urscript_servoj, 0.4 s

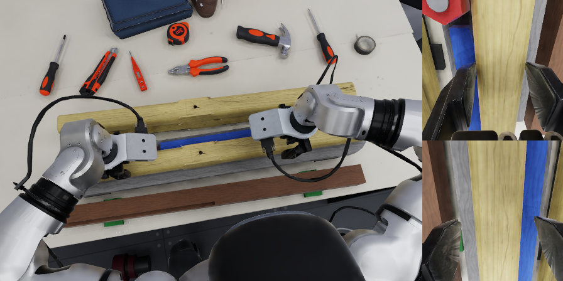R joints -106 -70 89 -24 52 57 48, 239 -126 102, -1 17 -99, 100 -3 -1, 66. L joints -88 85 -77 -16 -18 36 -76, 252 200 97, -1 -8 -100, -100 3 1, 43. Camera 86 52 682, 30 -6 -95, -19 -98 0
servoj([-1.8436, -1.2133, 1.5518, -0.4177, 0.9042, 0.9928, 0.8460]) # right
rq_move(55) # right
servoj([-1.5435, 1.4779, -1.3451, -0.2759, -0.3189, 0.6243, -1.3285]) # left
rq_move(125) # left

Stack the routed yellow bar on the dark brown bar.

servoj([-1.8428, -1.1718, 1.5235, -0.4103, 0.9495, 1.0304, 0.8084]) # right
rq_move(53) # right
servoj([-1.5340, 1.5022, -1.3478, -0.2256, -0.3103, 0.5499, -1.3431]) # left
rq_move(255) # left
